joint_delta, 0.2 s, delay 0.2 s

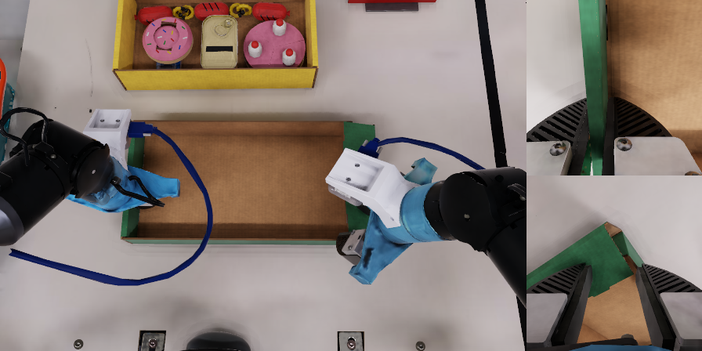R joints 17 79 -47 17 54 -47, 227 -152 219, 9 27 -96, -83 55 8, 43. L joints -26 96 -56 2 53 -26, 269 168 170, 5 0 -100, 0 -100 0, 10. Camera 122 -29 834, 27 1 -96, 0 -100 -1

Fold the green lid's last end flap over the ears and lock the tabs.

R477557445539537269490 L500500499499500498490
